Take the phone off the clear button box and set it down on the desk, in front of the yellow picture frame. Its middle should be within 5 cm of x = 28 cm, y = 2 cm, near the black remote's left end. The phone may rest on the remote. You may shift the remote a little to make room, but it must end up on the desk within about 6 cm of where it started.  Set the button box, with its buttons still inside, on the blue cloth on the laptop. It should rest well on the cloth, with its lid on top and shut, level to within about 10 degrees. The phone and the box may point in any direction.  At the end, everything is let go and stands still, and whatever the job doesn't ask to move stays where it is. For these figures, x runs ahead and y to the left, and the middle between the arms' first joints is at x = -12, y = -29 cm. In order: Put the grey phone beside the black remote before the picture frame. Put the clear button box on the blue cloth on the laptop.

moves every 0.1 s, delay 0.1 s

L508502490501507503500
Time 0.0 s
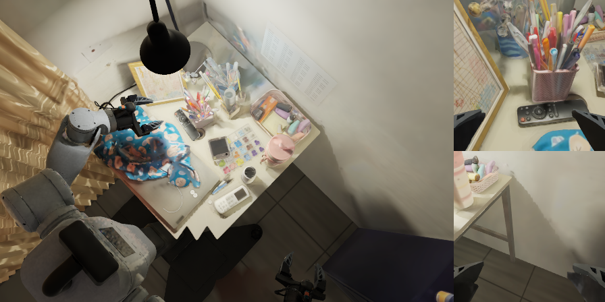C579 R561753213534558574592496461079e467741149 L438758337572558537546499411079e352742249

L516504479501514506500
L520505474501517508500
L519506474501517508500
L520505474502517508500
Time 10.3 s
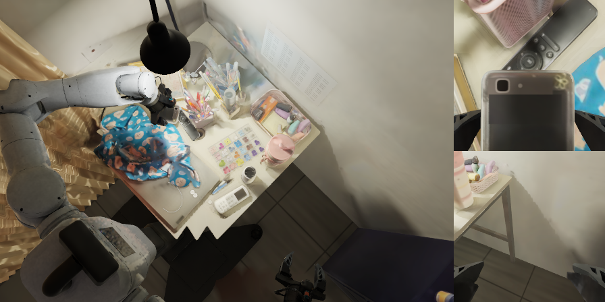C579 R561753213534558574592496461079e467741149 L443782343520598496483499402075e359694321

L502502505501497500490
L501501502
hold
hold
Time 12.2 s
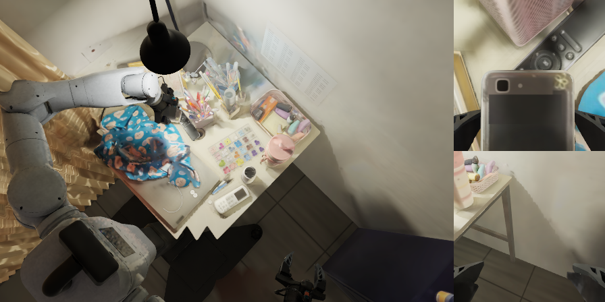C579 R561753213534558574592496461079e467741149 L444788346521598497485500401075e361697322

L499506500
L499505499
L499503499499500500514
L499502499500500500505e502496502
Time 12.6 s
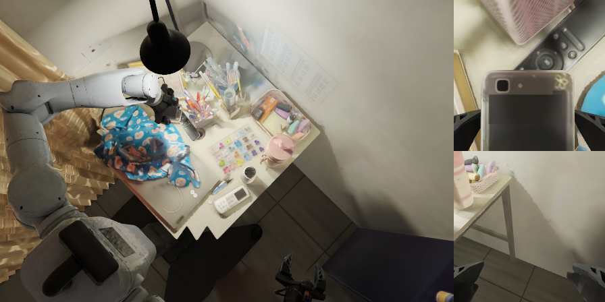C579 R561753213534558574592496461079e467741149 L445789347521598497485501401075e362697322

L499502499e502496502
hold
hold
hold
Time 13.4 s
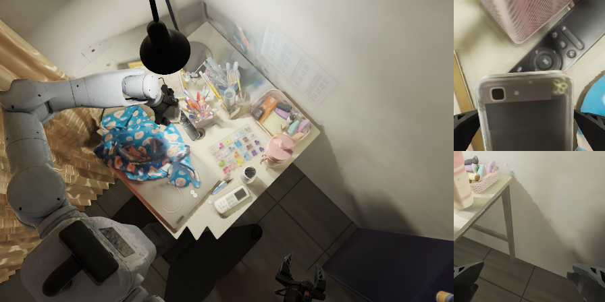C579 R561753213534558574592496461079e467741149 L444789346521598497485500401078e362696322

L499496501
L498491502
L497485502
L497481502
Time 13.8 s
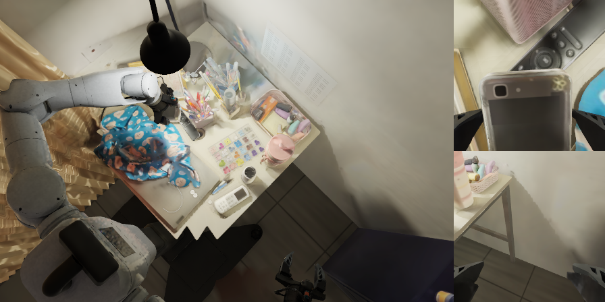C579 R561753213534558574592496461079e467741149 L443786346521598497485500401078e360695322

L497478493
L498477485
L503484476500501498500
L507490472
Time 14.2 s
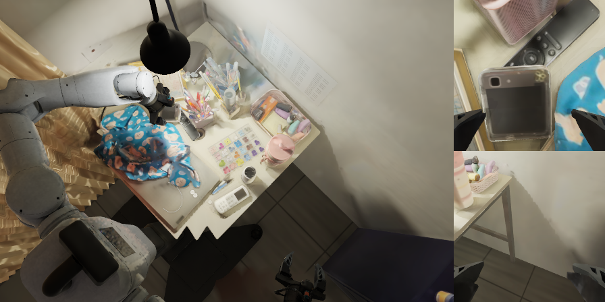C579 R561753213534558574592496461079e467741149 L443778342522598498485501401078e357692321

L508497468501501498500
L510500468
L510502467501501499500
L512501468501501498500
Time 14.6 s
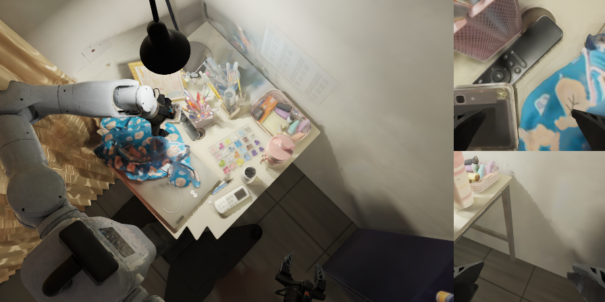C579 R561753213534558574592496461079e467741149 L447777330524597500486503401078e356692321

L515502467
L517501471
L520500474498502501500
L522500476498502502500
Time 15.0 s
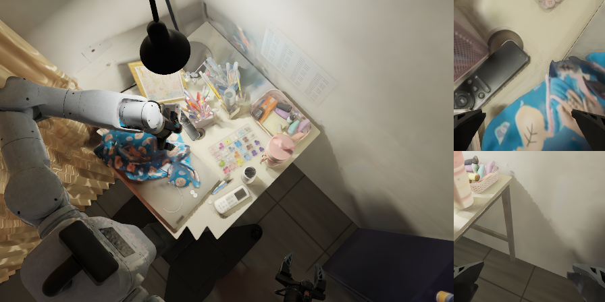C579 R561753213534558574592496461079e467741149 L453778317525597497485501401078e362691323

L524500480498501502500
L524500480498501502500
L524500481498501502500
L524500479498501502500
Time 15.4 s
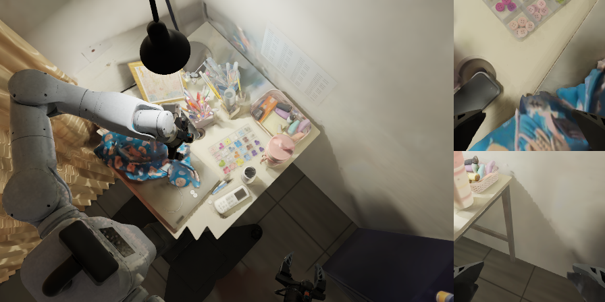C579 R561753213534558574592496461079e467741149 L463778308522597494484497401078e375690327

L525501481498501502500
L526501481498501502500
L528501489497501503500
L531502496496501503500e540490500
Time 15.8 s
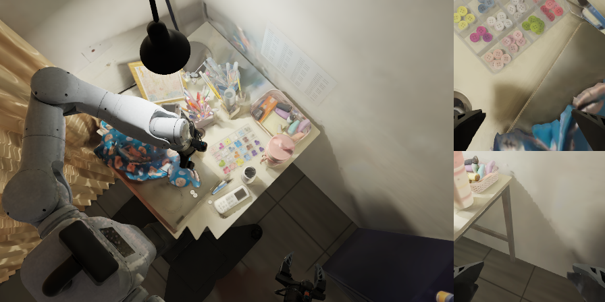C579 R561753213534558574592496461079e467741149 L473778300518598489483492402078e389690328

L528502507497500503500
L523502511497500503500
L513502509
L511502508499500502500e518486498
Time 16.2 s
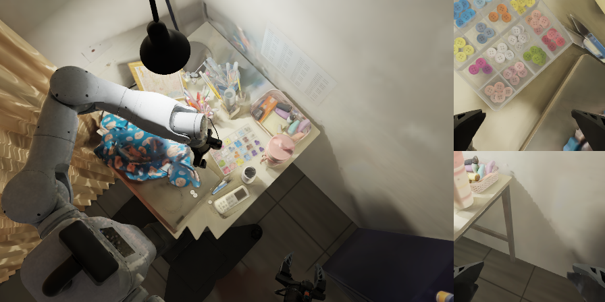C579 R561753213534558574592496461079e467741149 L482779303515598484484487402078e400686328

L511502507e521483497
L509500508
L507501506500500501500
L508501504498500502500
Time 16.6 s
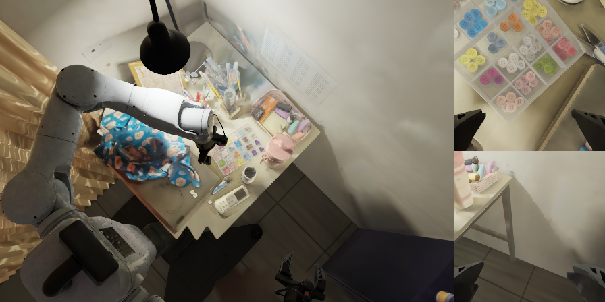C579 R561753213534558574592496461079e467741149 L485780304513598482483485403078e406682327

L508501506e518485495
L505501504e515481496
L503501505
L504501504499501501500
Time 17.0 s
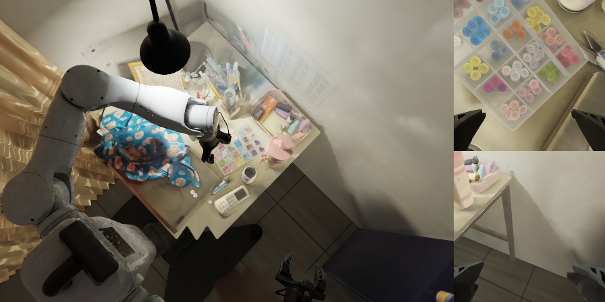C579 R561753213534558574592496461079e467741149 L487780306512598482484484403078e411678326

L505500503e513488495
L506501504e515485494
L504501505501500501500
L503500504
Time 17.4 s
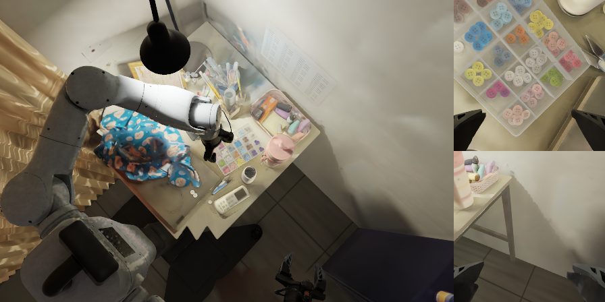C579 R561753213534558574592496461079e467741149 L489780307511597480483482403078e415675324

L502500501
Le506493497
Le506493497
hold
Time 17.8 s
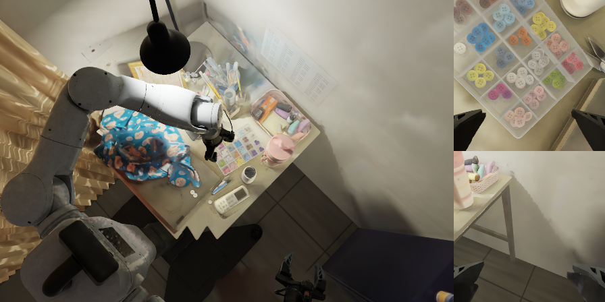C579 R561753213534558574592496461079e467741149 L490780307511597480484482403078e416674323

hold
hold
hold
hold
hold
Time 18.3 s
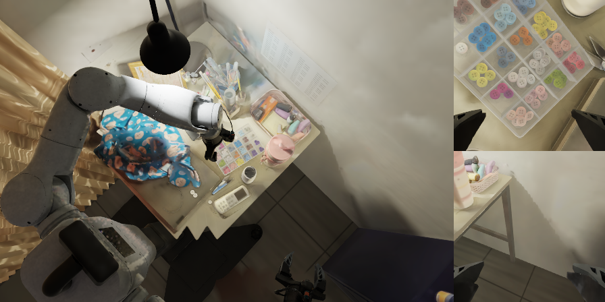C579 R561753213534558574592496461079e468741149 L490780307511597480484482403078e417673323

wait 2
R499500503500499500500e501500501
R497501513499496498500e504501502
R493502527497491496500e508502505
R488502540495487494500e513502508
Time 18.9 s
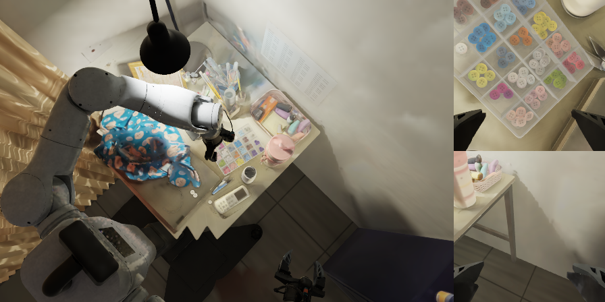C579 R560754218531559575594493466079e469742150 L490780307511597480484482403078e417673323

R483500550494483492500e517502510
R478500558494480490500e520502512
R473500562493477488500e522502514
R467500564492474486500e524501516
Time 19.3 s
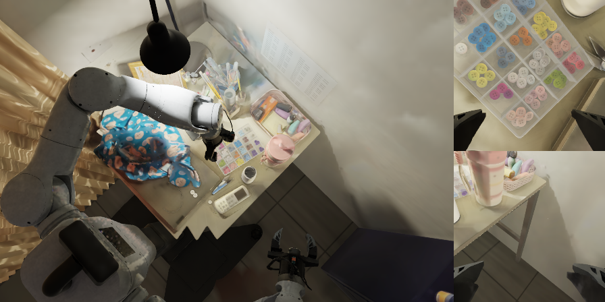C579 R551756239519563575597478494079e476742154 L490780307511597480484482403078e417673323

R461498563491473484500e526499517
R458499559490472483500e526497517
R455500555490471481500e527496517
R454501548491471480500e526495516
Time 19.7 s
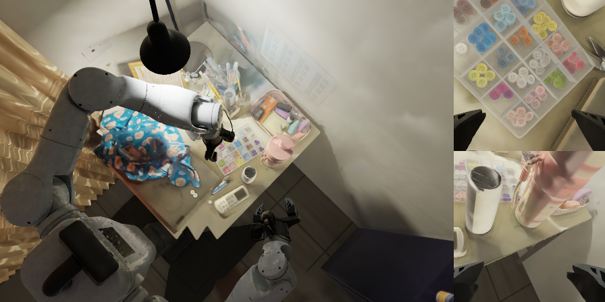C579 R535757262507571570584457535079e486742161 L490780307511597480484482403078e417673323

R453502540490471479500e524493515
R456504532490473478500e524492515
R459505526491474479500e522491513
R463507519492476480500e520491512
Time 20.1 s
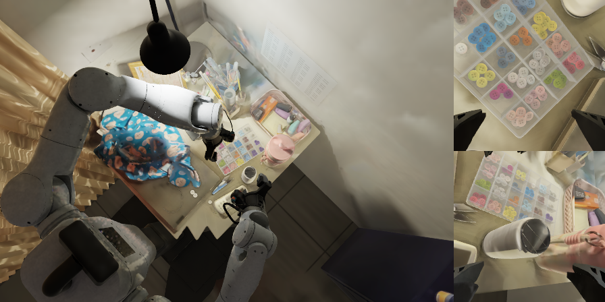C579 R518759276505579561548445568079e495739167 L490780307511597480484482403078e417673323

R469507513492478481500e518491511
R473507508493480483500e516491509
R478506505494484485500e514492508
R483505502495487488500e511493506
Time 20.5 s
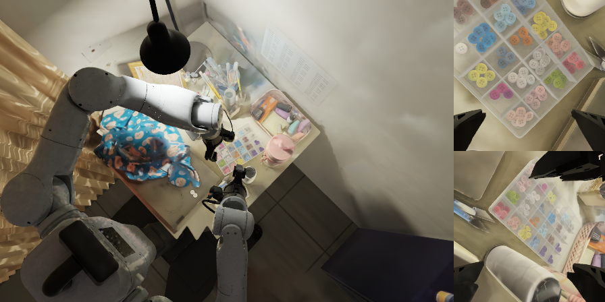C579 R507762279509583554513445582079e501736170 L490780307511597480484482403078e417673323

R488503502496490492500e508495505
R495502501498494495500e505497503
R498500501500498497500e502498500
hold
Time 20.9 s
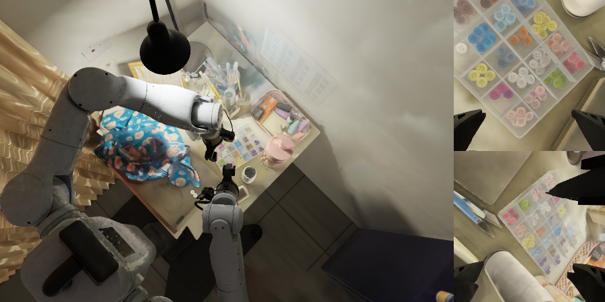C579 R504764280511584552501447585079e503734172 L490780307511597480484482403078e417673323

hold
hold
hold
R501504505e500501501
R504515516504501497500e497504504
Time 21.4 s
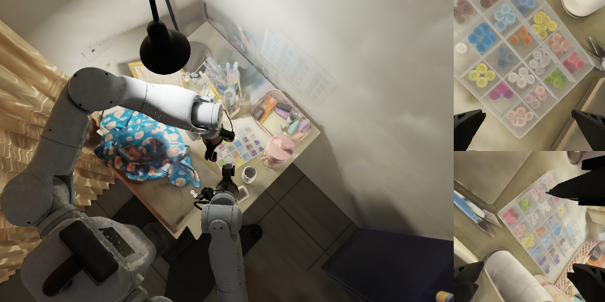C579 R504764280512584553500447585079e503735172 L490780307511597480484482403078e417673323

R506527528507502493500e493507506
R501536530507500492500e490509508
R495535526506498492500e490509507
R495526515504498495500e493506505
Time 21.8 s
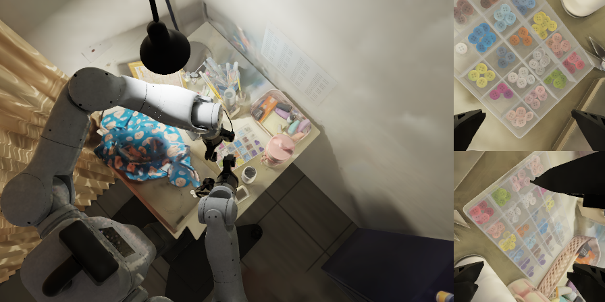C579 R507774293522574563493437577079e501737174 L490780307511597480484482403078e417673323

R495514505e496503502
R499505500
R499502500
R499502499
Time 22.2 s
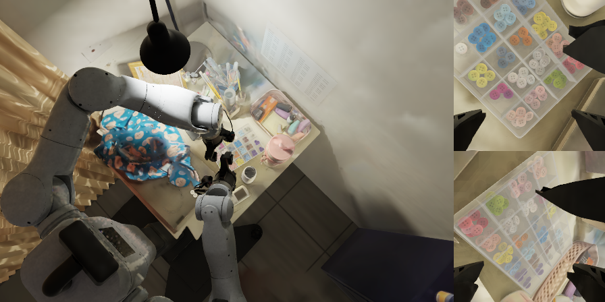C579 R506777294522574564492436576079e500738175 L490780307511597480484482403078e417673323

R499502499
R499502499
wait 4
R502503502 L501504503
R504506504500499500500 L501507505
R506507505500498500500 L500510506
R507506505500498500500 L501511506e511498495
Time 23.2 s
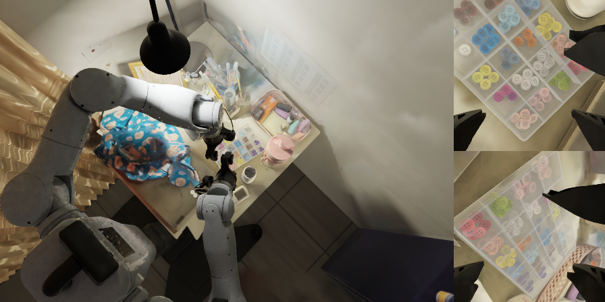C579 R506780295521574564490436577079e500738175 L491782309511597480484482403078e418674322

R507506504500498499500 L501511506e513497494
R507506504 L500510508
R506507504 L501510506
R504507504 L502511503
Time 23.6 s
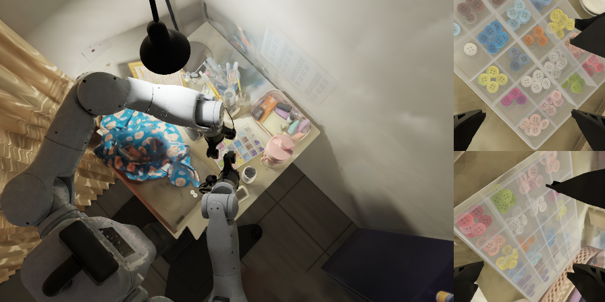C579 R509783296520574564489437576079e500738176 L492786311511597480484482403078e421674321

R502506503 L501510502
R501504501 L500508501
R500503502 L500506499e507498496
R499503503 L500504498e508497495
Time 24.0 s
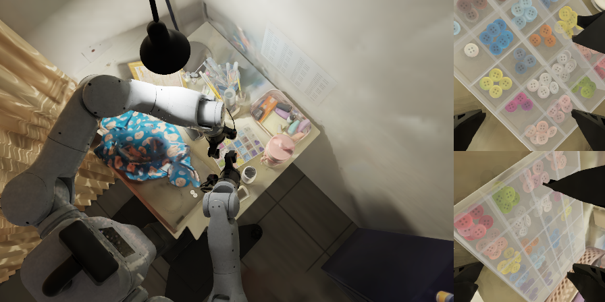C579 R509785297521574564489436576079e500738177 L492789311511597479484481403078e423676320

R498502504 L500502498
R498500504 L501501498
R499498505 L502501496
R499498506 L502500494
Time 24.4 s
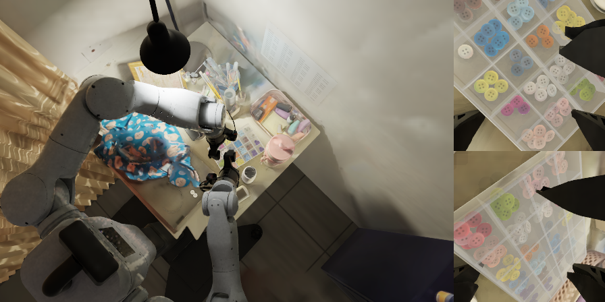C579 R508786298520574564489437576079e499739178 L493789310511597480484482403078e425675319

R499498506 L502500494
R498498505 L501501494
R498498504 L501500494
R498497503 L501500494e506495496
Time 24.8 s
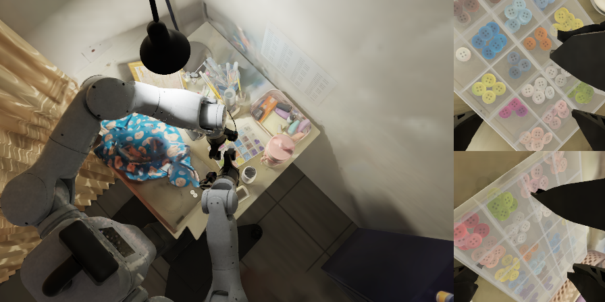C579 R509786299521574564489437577080e499739179 L493789310511598481484483403078e425675319

R498495503 L500499494e506494496
R498492502 L500497495
R497487503 L500492495
R498483504 L501488495
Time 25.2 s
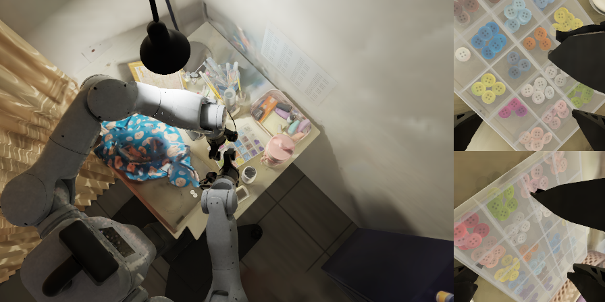C579 R508785299521575563489438578080e499739179 L493788310510598481484483403079e426672318

R499480504 L501486495
R500479504 L501486495
R500485505 L502491496
R500490505 L502496496
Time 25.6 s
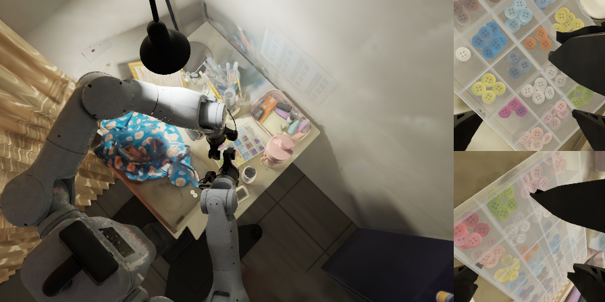C579 R508780299521575563489438577080e500738179 L493784310511598482484483403079e425670318

R499494503 L501498495
R499494503 L501499495
R499495503 L501499495
R498495504 L501499496
R498495503 L501499496
R498496503 L501499496
R498496503 L501499496
R498497503 L501499496
R498497503 L501500496
R498497503 L501500496
R498497503 L501500496
R498497503 L501500496
R498497503 L501500496
R498497503 L501500496
R498497503 L501500496
R494494502501498501500 L496497494499499500500
R489492501501496501500 L492494492499498500500
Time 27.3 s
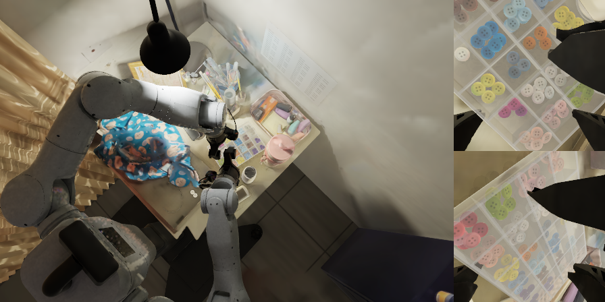C579 R508779299520575563489438577081e501738179 L492783309511598481485483403079e424669319

R487490501501495500500 L490493491499497500500
R488490500501496500500 L491493490
R487490500501496500500 L490492490499498500500
R486490500502496500500 L490492491499497500500
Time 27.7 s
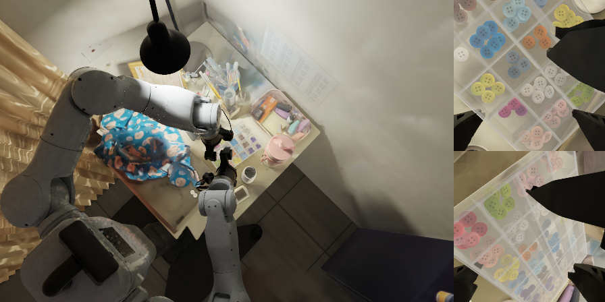C579 R504776298517575564485438577081e501737178 L488781308511598482489483402079e420666320

R485491500502496501500 L490493491499497499500
R485492499501496501500 L490493491499498499500e493487500
R484493499501496501500 L490493491499498499500e494487499
R482493499501496501500 L489494492
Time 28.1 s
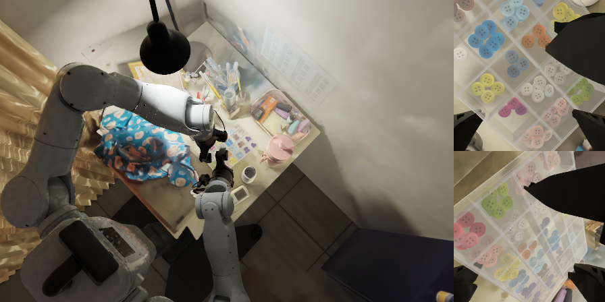C579 R501773297515574565482437575081e501737177 L483778306512598483494483402079e416662321

R482494498501497501500 L488495491499499500500
R482495499501497501500 L489496491499498500500
R482495499501497500500 L489496491
R481495498 L489497491
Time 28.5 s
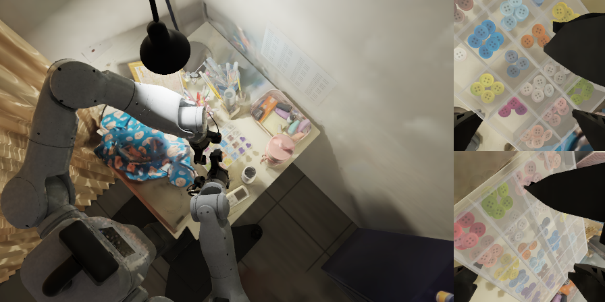C579 R496772296514574566480437575081e501737177 L478777304512598483496483401079e412659322

R480496498 L488497491498499499500
R480496498501498502500 L488498492
R480497498501498502500 L488498492
R480497498 L488498493
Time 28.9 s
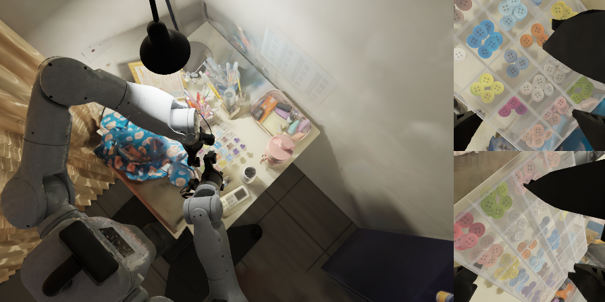C579 R491771294513574566479437575081e500738176 L473776302513598482497482402079e408658323

R479497498 L488499492
R479497498 L488499492
R479497498 L488498493
R479497498502498501500 L489498493
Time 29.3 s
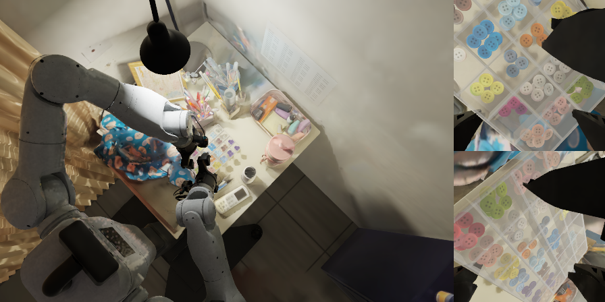C579 R485771292513574566479437575081e499739176 L467776300512598482497482402079e404657324

R480497498502498501500 L489499493
R479497498 L489499492
R479497498 L488498492
R479497498 L488498492e485502503
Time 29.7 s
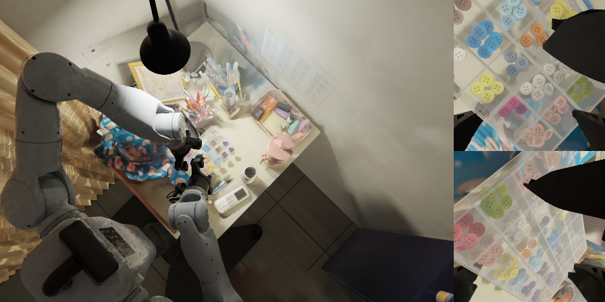C579 R480771290513574566479437575081e497740175 L462776298512598482497482402079e399656324

R479497498501498502500 L489498493e485503503
R479497498501497502500 L489498493499499499500
R479497500501497501500 L488498493
R479497500501497501500 L488499493499498499500
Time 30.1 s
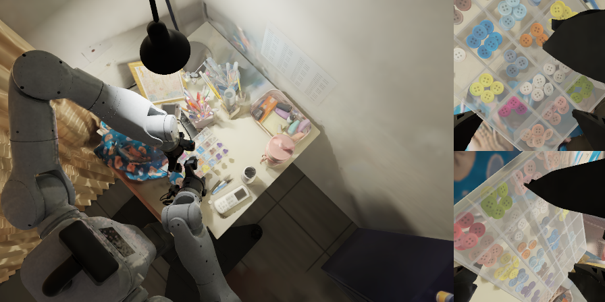C579 R475771289512574566477437574081e496741175 L456775297513598482498482402079e394657325

R479497501501496502500 L488499494499497499500
R480497502501495502500 L488498494499497499500
R480497503501495502500 L489498495499496499500
R480497503501494501500 L489499496499496499500
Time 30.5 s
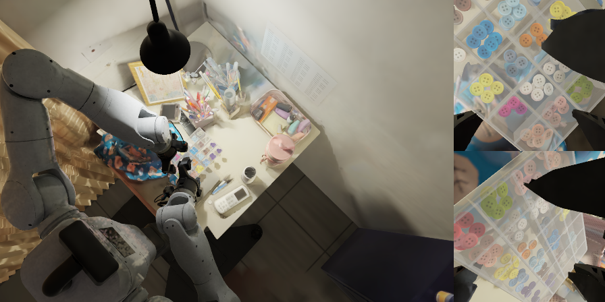C579 R469771289508574566475437574081e495741176 L451775296513598483502483402079e388657325

R480497504502493501500 L488499496499495499500
R480496506502493501500 L489498497500495499500
R480496506501493502500 L489498498499494499500
R480497507501493502500 L489499498499494499500e477507500
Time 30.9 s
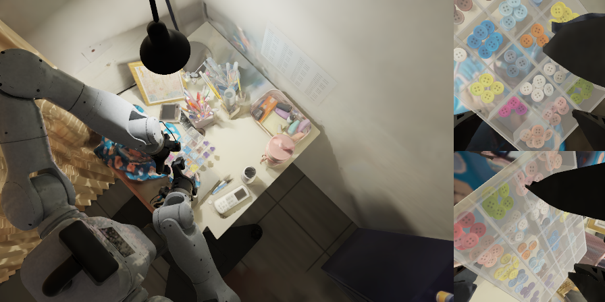C579 R464771290503574567469437571081e494742178 L445775296514598484509483402079e381657325

R481497507501493501500 L489499498499494499500e476508499
R480497507501492501500 L488499497499494499500
R480497507502493502500 L488499498499494499500
R480497507502493502500 L488499498499494499500
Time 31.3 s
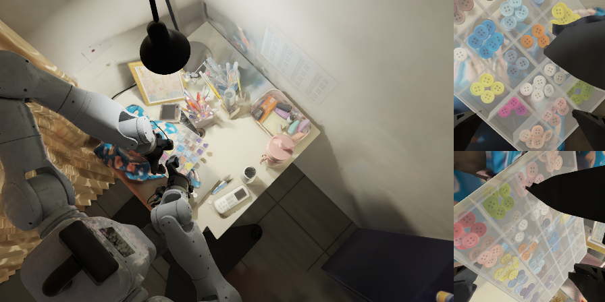C579 R459771292497574567463437568081e494742180 L440775296516598485518483403079e373660324

R480497506501493501500 L488498498499495499500
R480496506501494501500 L489498499500495499500
R479497506501494502500 L489499499500495499500
R479498506501494502500 L488499499499495499500
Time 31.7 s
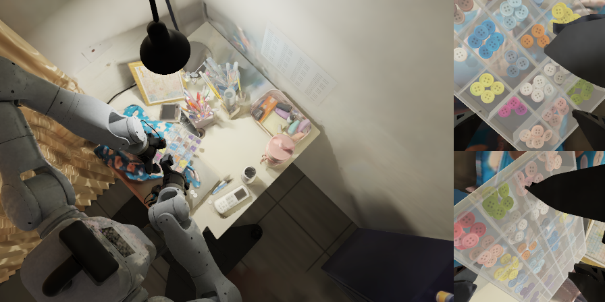C579 R454771294493574567458437566081e494742183 L434775296517598487525483405079e364662322

R479497506501494502500 L488499500499496499500
R479497506501494501500 L488499500499496499500
R479498506501495501500 L488499500500496499500
R479498506501495502500 L489500500500496499500
